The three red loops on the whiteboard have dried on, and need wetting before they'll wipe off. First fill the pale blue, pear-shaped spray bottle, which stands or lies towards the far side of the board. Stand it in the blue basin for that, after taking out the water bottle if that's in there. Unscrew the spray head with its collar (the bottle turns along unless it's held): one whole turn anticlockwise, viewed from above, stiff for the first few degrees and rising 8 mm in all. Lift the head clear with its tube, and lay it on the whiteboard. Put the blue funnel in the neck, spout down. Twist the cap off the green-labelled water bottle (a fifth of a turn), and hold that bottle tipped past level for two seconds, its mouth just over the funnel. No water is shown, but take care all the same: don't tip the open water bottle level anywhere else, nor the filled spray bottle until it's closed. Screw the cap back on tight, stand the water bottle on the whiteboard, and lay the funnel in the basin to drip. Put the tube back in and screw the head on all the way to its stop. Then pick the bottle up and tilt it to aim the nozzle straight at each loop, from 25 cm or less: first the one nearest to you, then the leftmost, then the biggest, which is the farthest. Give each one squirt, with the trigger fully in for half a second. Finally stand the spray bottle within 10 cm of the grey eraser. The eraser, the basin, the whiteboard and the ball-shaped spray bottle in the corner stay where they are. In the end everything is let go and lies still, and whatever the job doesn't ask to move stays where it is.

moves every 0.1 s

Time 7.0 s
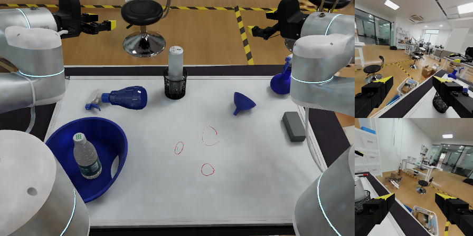C550 R569635472444535575575483564087e650594327 L446631464563533570577484438087e365587316

L500501493499501503471
L499502486499502506471
L499504467497504514482
L498507451495506520500
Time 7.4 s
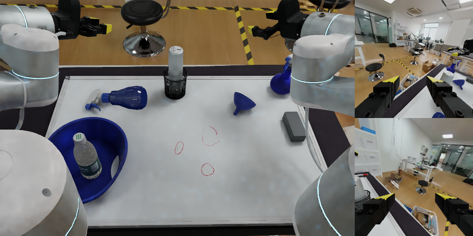C550 R569635472444535575575483564087e650594327 L445632456560543567576493436059e366574313

L498508436494509525500
L498511427493511528500
L498512423491512528500
L498511422490513527500
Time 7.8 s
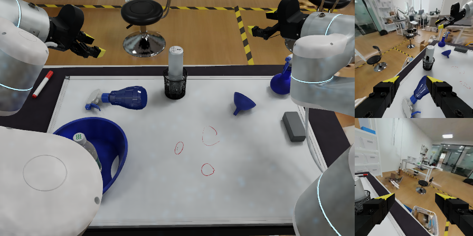C550 R569635472444535575575483564087e650594327 L445635429549570553564513424059e378538302

L496510423490514526500
L494510423490515526500
L493509424488516525500
L494508424487517524500
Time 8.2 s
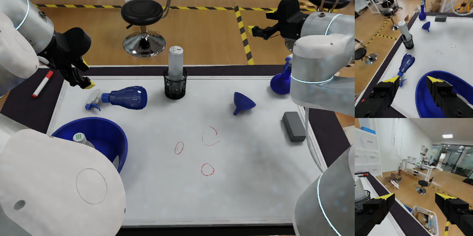C550 R569635472444535575575483564087e650594327 L443639399530590531538518409059e403509290

L492506427487517522500
L493507426486517521500e555473459
L493505435488515518500e539485461
L493501446490514515500
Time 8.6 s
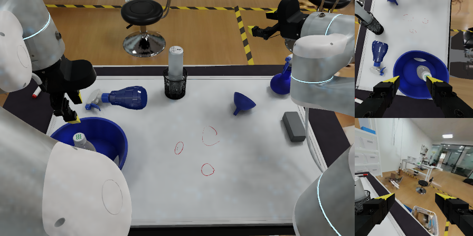C550 R569635472444535575575483564087e650594327 L441643370508599507511506401059e423498277

L496499464493510510500
L499500476495506506500e500502481
L500500489497503503500e488505488
L500497502
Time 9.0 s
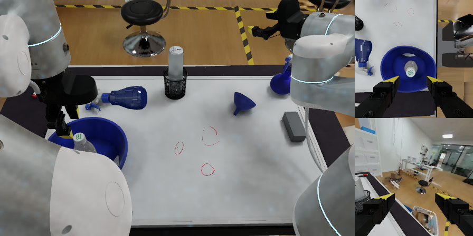C550 R569635472444535575575483564087e650594327 L440643361501600499502499400059e427497271

L499497504
hold
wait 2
L501506501
L503512501
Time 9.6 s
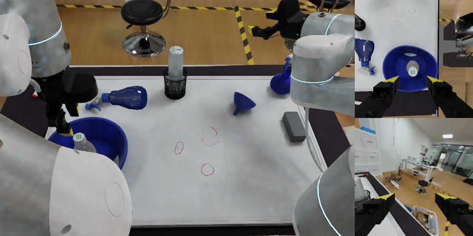C550 R569635472444535575575483564087e650594327 L441644363500600501502501400059e426498272

L504524499e469510524
L505532498e460514532
L505531501
L501528500
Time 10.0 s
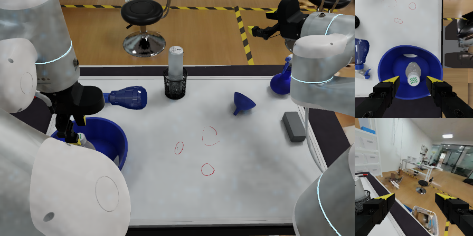C550 R569635472444535575575483564087e650594327 L442654363500600501502501400059e415502283

L499520498e475514518
L499514497e472515505
L500504504
L499500503
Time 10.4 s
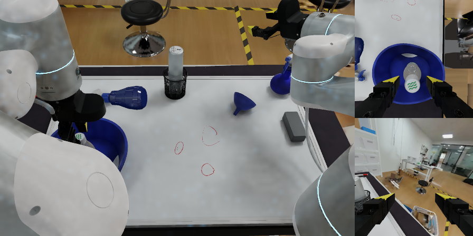C550 R569635472444535575575483564087e650594327 L442659362500600500502500400059e408505287

hold
hold
hold
L500500500501500500460
L500500500501500500460
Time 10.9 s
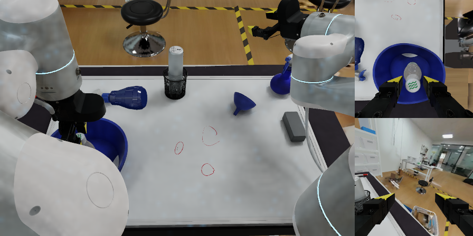C550 R569635472444535575575483564087e650594327 L442659362500600501502501400038e408505287

L500500500500500499460
L501501499500500499471
L500501499500499500471
L500501499500500500471
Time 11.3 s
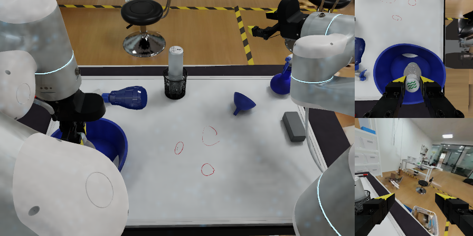C550 R569635472444535575575483564087e650594327 L442658363501600501502501400030e407506287

L500496499
L500492499
L501480500e494504469
L501471501e494506457
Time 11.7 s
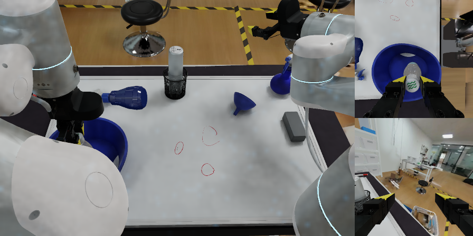C550 R569635472444535575575483564087e650594327 L442655361500600498502498400030e407506279

L502459507
L501454506
L507454509e503506459
L513456512e496509472
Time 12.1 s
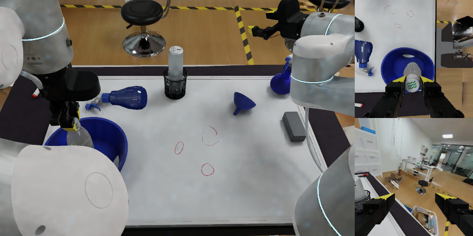C550 R569635472444535575575483564087e650594327 L443639361501600498503498400030e409507264

L528462526
L538468535
L550483538e496493555
L557492540e493496570
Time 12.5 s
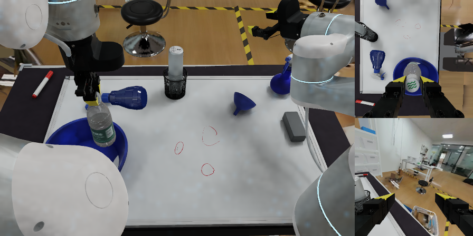C550 R569635472444535575575483564087e650594327 L458629373501600500505500400030e409505274

L563498543500503500490
L563501544
L562506543e512504581
L561508543e509513580
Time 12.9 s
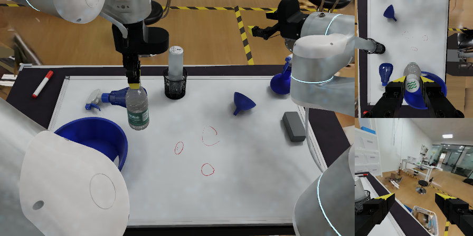C550 R569635472444535575575483564087e650594327 L481631389500600500505500400030e413505303

L564510544501503499490
L563512544
L559521540e525523573
L557526540e521532572
